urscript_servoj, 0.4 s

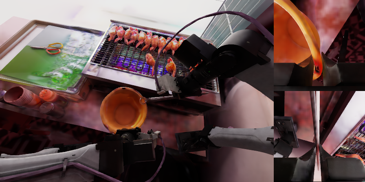R joints 38 82 86 -89 -8 -55, 180 -202 309, -2 17 -99, 100 5 -1, 8. L joints -90 90 59 -44 -23 4, 72 51 178, 40 -24 -89, -91 -3 -40, 15. Camera 32 25 702, 42 -9 -90, -10 -99 5
servoj([0.6581, 1.4233, 1.5008, -1.5537, -0.1442, -0.9529]) # right
rq_move(231) # right
servoj([-1.5674, 1.5636, 1.0287, -0.7724, -0.4098, 0.0775]) # left
rq_move(210) # left

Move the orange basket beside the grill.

rq_move(255) # right
servoj([-1.6461, 1.7831, 1.0702, -0.6170, -0.4451, 0.0832]) # left
rq_move(255) # left
